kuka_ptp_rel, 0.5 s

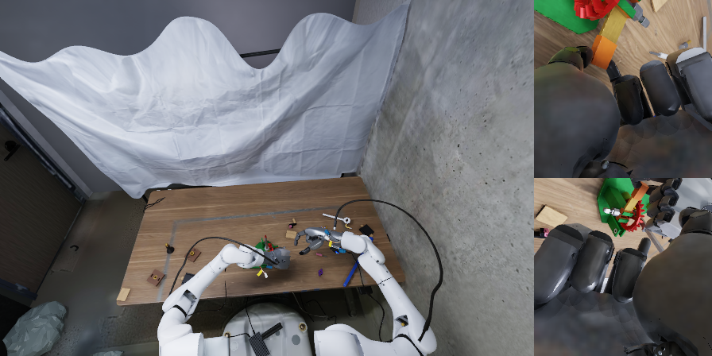R joints -70 -67 11 -113 19 8 46, 420 -187 233, -35 54 -77, -94 -23 27, 43, tips -73 -139 221, -72 -192 222, -31 -144 124, -10 -148 121, 4 -150 111. L joints 21 24 49 -108 83 -56 -26, 424 -94 94, 50 4 -87, 14 -99 3, 18, tips -48 147 223, -47 175 224, -23 143 133, -4 147 129, 11 154 117. Camera -90 -40 1311, 67 -1 -75, -6 -100 -3

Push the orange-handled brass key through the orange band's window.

R: GRIP(45.0)
L: PTP_REL {A1 -0.40, A2 -0.28, A3 0.12, A4 1.16, A5 0.94, A6 -0.01, A7 1.30}
L: GRIP(0.0)
